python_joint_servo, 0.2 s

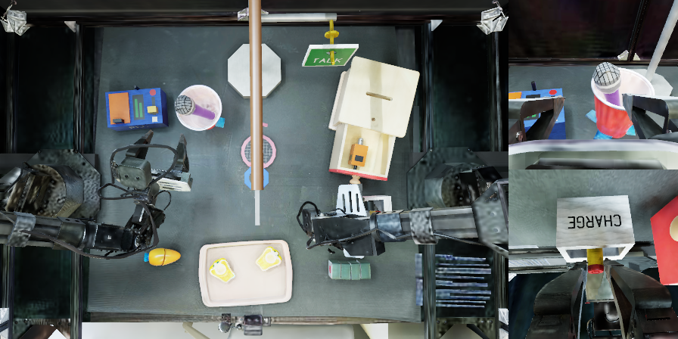R joints 10 12 29 4 88 7, -54 -273 76, 5 -65 -76, 100 6 2, 14. L joints -19 3 47 71 81 -146, 115 181 149, 93 -16 -33, -14 -99 9, 59. Camera 19 -3 861, 4 0 -100, 0 -100 0
right.servo_j([0.177, 0.211, 0.504, 0.076, 1.540, 0.114])
right.gripper.move(0.014)
left.servo_j([-0.337, 0.052, 0.819, 1.237, 1.422, -2.545])
left.gripper.move(0.059)

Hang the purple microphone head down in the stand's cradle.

right.servo_j([0.174, 0.202, 0.506, 0.078, 1.542, 0.103])
right.gripper.move(0.008)
left.servo_j([-0.325, 0.241, 0.670, 1.219, 1.566, -2.681])
left.gripper.move(0.060)
